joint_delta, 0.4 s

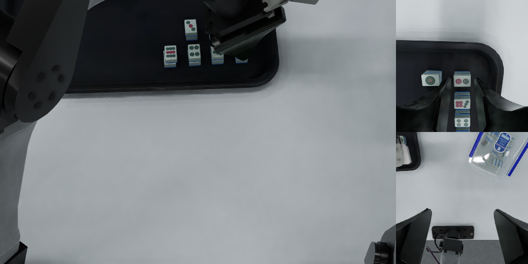R joints -11 85 111 -88 -5 -10, 271 -275 314, 49 0 -87, -1 -100 0, 87. L joints -34 120 88 -35 26 46, 351 -75 41, 4 -56 -83, -100 -7 1, 32. Camera -114 -1 717, 43 -1 -90, 0 -100 1

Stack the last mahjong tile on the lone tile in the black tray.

L534432591324513535499
